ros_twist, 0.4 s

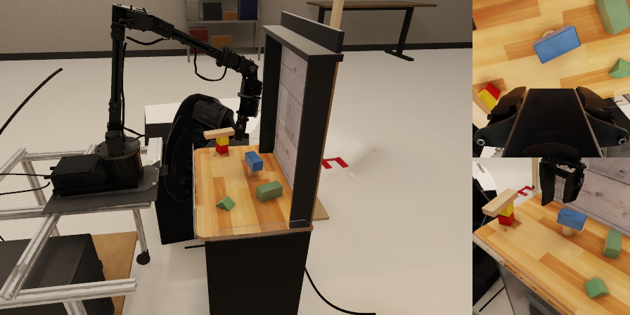R 297 35 124, -15 -6 -99, -24 -97 10, 52. Camera 165 -673 466, 15 85 -50, 99 -17 0

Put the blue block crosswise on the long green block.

twist: {linear: {x: 0.015, y: -0.010, z: -0.008}, angular: {x: -0.04, y: -0.07, z: -0.67}}
gripper: {position: 0.052}
